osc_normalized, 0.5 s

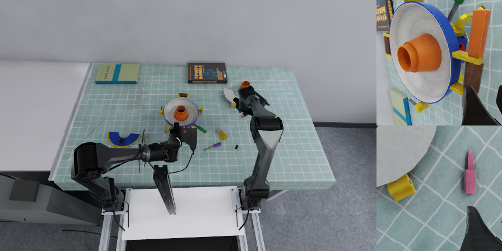R 440 -333 69, 15 -21 -97, -78 -62 1, 27. L 247 24 170, 70 -7 -71, -71 7 -70, 26. Camera -194 -8 968, 52 -2 -85, -1 -100 2

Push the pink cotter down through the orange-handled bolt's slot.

[0.002, -0.003, -0.005, 0.000, 0.000, 0.000, 0.44, 0.000, 0.000, 0.000, 0.000, 0.000, 0.000, 0.49]
